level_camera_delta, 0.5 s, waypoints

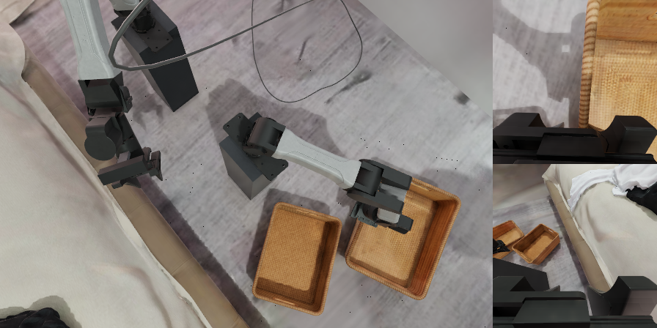R -245 775 136, 25 68 -69, -95 2 -32, 55. L 419 1179 67, 8 97 24, 92 2 -40, 47. Camera 1252, 0 97 22, 100 0 0

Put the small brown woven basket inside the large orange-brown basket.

R500500500500500500499 L535458483498500497501
